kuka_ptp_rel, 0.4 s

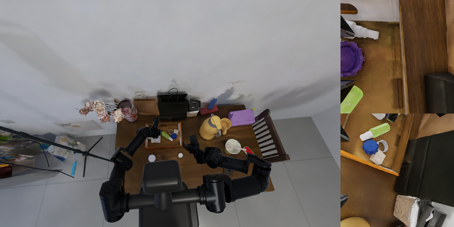R joints -18 -76 63 -138 -79 13 -50, 335 -201 187, 67 17 -72, 24 -97 0, 79. L joints -38 12 -50 -64 90 54 62, 473 72 46, 26 6 -96, -8 -99 -9, 67. Camera 79 -47 1308, 42 -2 -91, -9 -100 -2

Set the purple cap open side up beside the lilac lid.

L: PTP_REL {A1 -2.43, A2 0.16, A3 -5.48, A4 3.27, A5 1.53, A6 -3.37, A7 -3.30}
L: GRIP(68.5)
